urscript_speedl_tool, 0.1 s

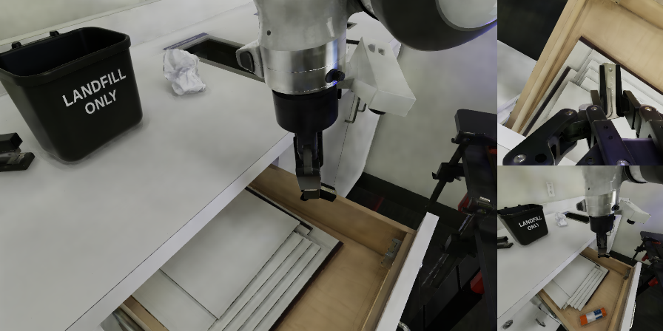R 89 323 332, 18 98 0, -14 3 -99, 28. Camera 349, -1 66 76, 100 1 0

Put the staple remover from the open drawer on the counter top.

speedl(in_tool([-0.007, 0.000, 0.002, 0.02, -0.04, 0.01]), a=5)
rq_move(255)
